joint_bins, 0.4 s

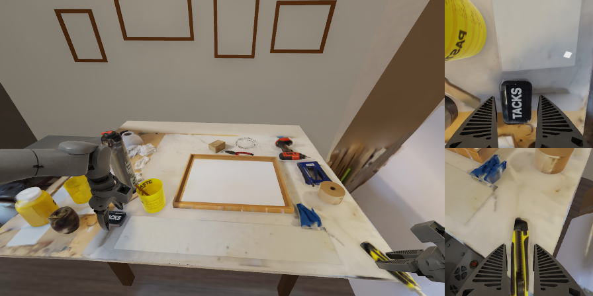R joints -96 -52 41 -104 17 -41 54, 354 -527 20, 42 22 -88, 44 -90 -1, 54. L joints -34 68 112 -89 5 18 -62, 523 469 25, 7 17 -98, -99 13 -5, 84. Base. Camera 54 26 661, 84 -1 -54, -1 -100 0

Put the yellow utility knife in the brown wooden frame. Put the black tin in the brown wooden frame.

128 128 128 128 128 128 128 29 128 128 128 128 128 128 128 94 128 128 128
